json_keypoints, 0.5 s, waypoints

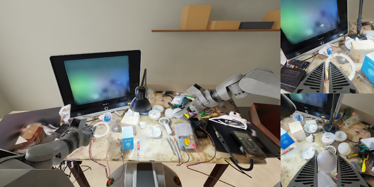R 320 -222 180, 45 45 -77, 73 -69 2, 63. L 228 293 146, 86 -4 -51, -15 -97 -18, 11. Base. Camera -240 25 642, 86 -1 -50, -1 -100 0
{"right": {"points": [266.6, -276.3, 272.1, 290.4, -193.3, 179.0, 350.5, -250.3, 180.4]}, "left": {"points": [125.5, 297.2, 207.6, 225.9, 277.7, 143.0, 230.5, 308.0, 148.5]}, "base": [0.0, 0.0, 0.000]}

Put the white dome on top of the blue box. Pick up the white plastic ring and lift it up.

{"right": {"points": [184.3, -185.3, 252.5, 225.5, -97.3, 172.4, 277.5, -153.9, 173.8]}, "left": {"points": [80.9, 267.7, 215.8, 187.9, 265.6, 160.6, 188.4, 285.2, 164.4]}, "base": [-0.1, 0.0, 0.000]}
